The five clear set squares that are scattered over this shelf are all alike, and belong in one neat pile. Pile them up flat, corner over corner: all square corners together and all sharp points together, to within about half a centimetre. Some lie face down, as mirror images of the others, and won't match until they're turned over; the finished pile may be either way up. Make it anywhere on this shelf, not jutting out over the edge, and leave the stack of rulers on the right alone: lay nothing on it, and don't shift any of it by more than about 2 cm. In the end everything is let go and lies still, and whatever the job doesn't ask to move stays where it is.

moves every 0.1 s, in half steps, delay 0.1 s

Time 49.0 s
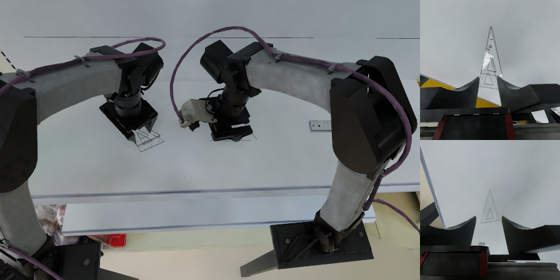C563 R522669343480598493468501595066 L461669342489598513571498571045

L493488519506496500500
L494492510
L498496506
L501496503
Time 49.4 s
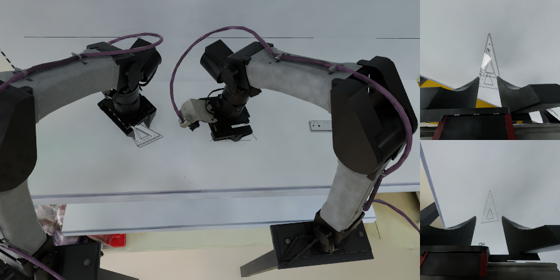C563 R522669343480598492467501595066 L460668344488598515569497572045

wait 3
R502514501 L495506507
R505526498499502497500 L491512514
R508530497 L491512514
R511536494495502496500 L489518511
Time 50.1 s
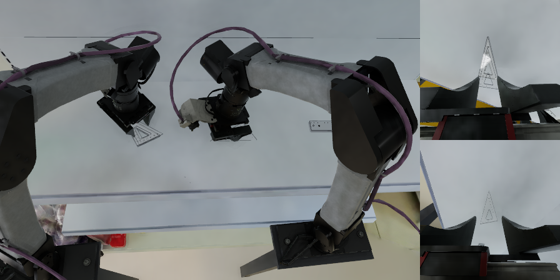C563 R522669343479598493467499595066 L459668346488598517568495573045

R508540495 L493518508
R511544494495502496500 L493518508
R512542492494502493500 L493514506
R512542490494502493500 L494514504
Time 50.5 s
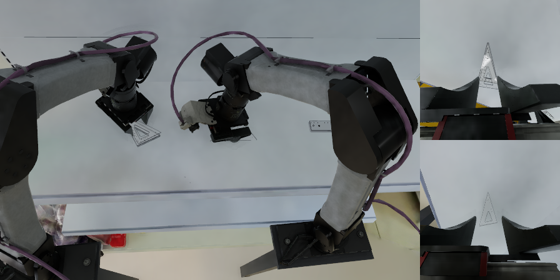C563 R522671344478597495468498595066 L458670347488598517567495574045

R510544491494502493500 L494516504
R512544490492500493500 L496516505
R512542492492500493500 L497516501
R512542492492502493500 L498512499
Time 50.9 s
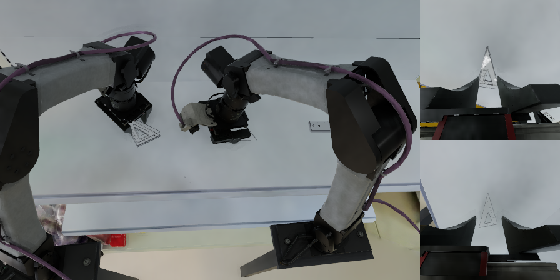C563 R522673344478597495468497595066 L457671348488598517567495574045

R510540491492502493500 L499510497
R512538490492502493500 L499510497
R512536490492502493500 L499510497
R512534490492500493495 L499510497
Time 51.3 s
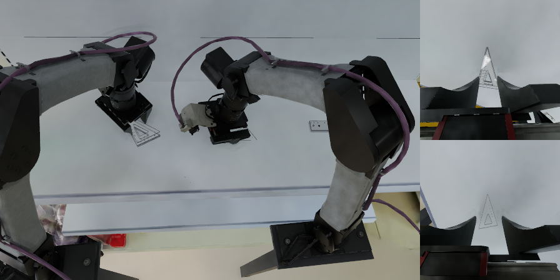C563 R522674344478597495468497595066 L457672349488598517568495574045

R512534490492500493495 L500508496
R512534490492502493491 L500504496
R510528491493502495491 L501502498
R506514496497502497491 L501502498
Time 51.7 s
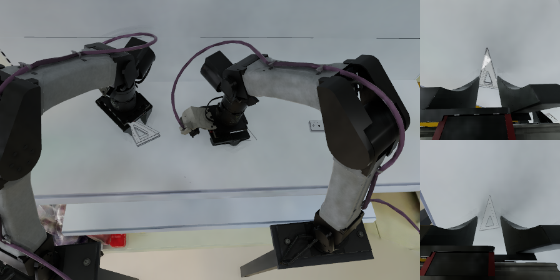C563 R522677343479598493468500595057 L457672349488598517569496572045

R503508497499500497491
R504508495499500497491
R504506495497500497491
R505506493497500497491
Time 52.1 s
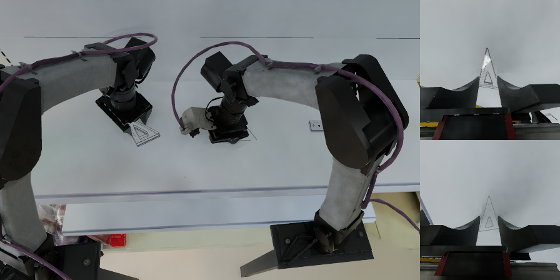C563 R522678343479598493468500595044 L457672349488598516569496572045

R504506495496500499491
R504506495498500499491
R504506495498500499491
R505506493496500499495
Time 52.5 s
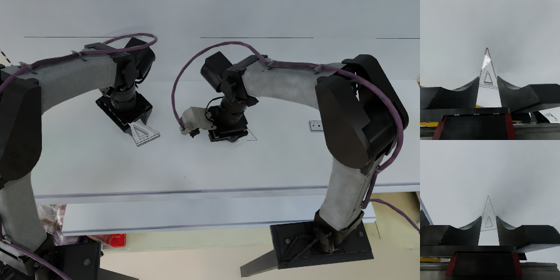C563 R522678344479598493468500595037 L457672349488598516569496572045

R505506493496500499495
R505506493496500499495
R504506495496500499506
R504506495
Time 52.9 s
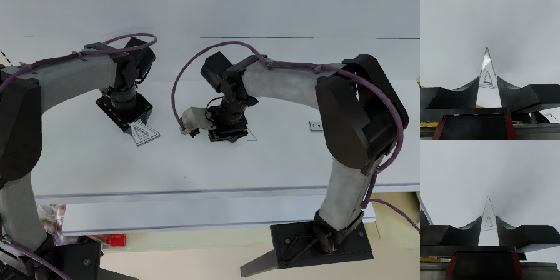C563 R522678344479598493468500595037 L457672349488598516569496572045

R504506495
R502506494
R502506494
R504506495
R504506495
R497492503500500500500 L501500498502500501521
R491478512503500503500 L501500498502500501521
R491462512 L499502497500500500513
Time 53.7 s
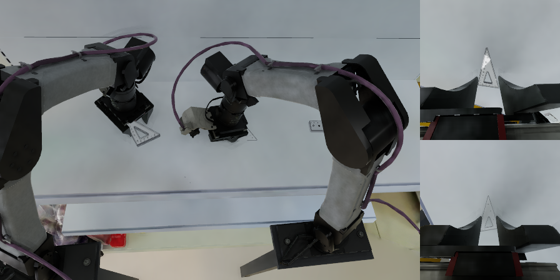C563 R522677343480598493468500595037 L457672349489598517569496572058

R489446513 L498502495
R484434515505504508500 L501490503502500501500
R475424520508510514500 L505478508504500500500
R473420509497530520500 L505464510
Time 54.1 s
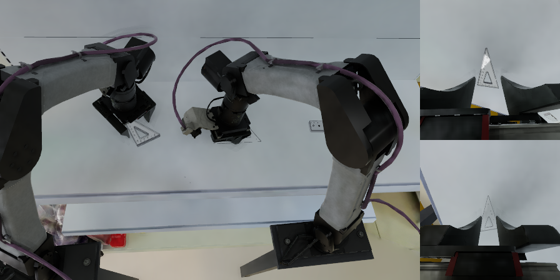C563 R525675341483598488469506595037 L457673349489598517569496572064

R468414499489548528500 L505450510
R462416492481566533500 L510442512510508495500
R456418485474574535500 L512438513515516493500
R451422483467578535500 L521436508526540488515
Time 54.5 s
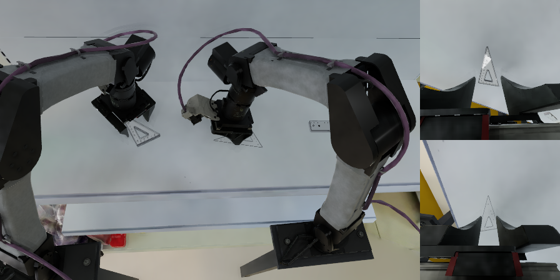C563 R525671339476596483487514598037 L457671349488598515569497572064

R449422483461580534500 L528436500535562486515
R446418484457580535500 L532446484543582489508
R446416486453578533500 L534458472543592495500
R445414487449576532500 L539464466546600503500
